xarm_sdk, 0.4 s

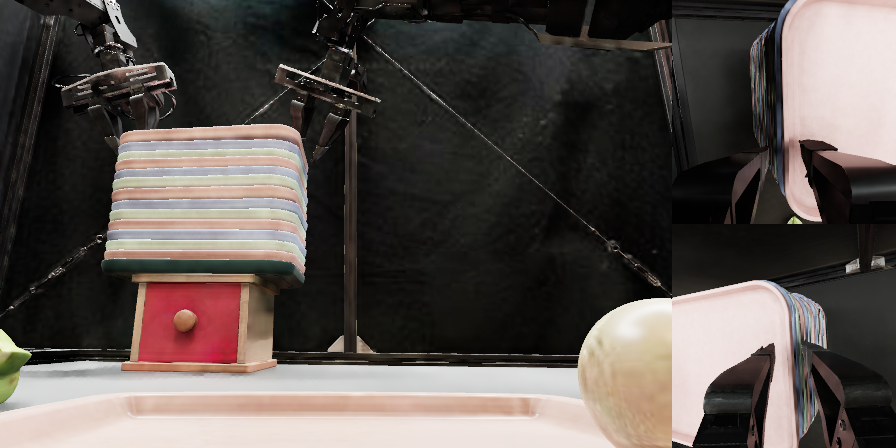R 293 64 302, 53 32 -79, -7 -91 -41, 20. L 256 303 289, 12 -30 -95, -4 -95 30, 20. Camera -310 15 36, 97 1 26, 0 -100 1
right.set_servo_cartesian([293.0, 63.8, 302.4, -152.6, -27.2, -17.6])
right.set_gripper_position(321)
left.set_servo_cartesian([256.3, 302.9, 288.8, 162.6, -7.2, -0.5])
left.set_gripper_position(326)

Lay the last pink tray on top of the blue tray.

right.set_servo_cartesian([290.4, 46.4, 332.5, -153.3, -27.1, -17.0])
right.set_gripper_position(842)
left.set_servo_cartesian([257.3, 321.9, 323.4, 162.5, -7.4, -0.5])
left.set_gripper_position(850)
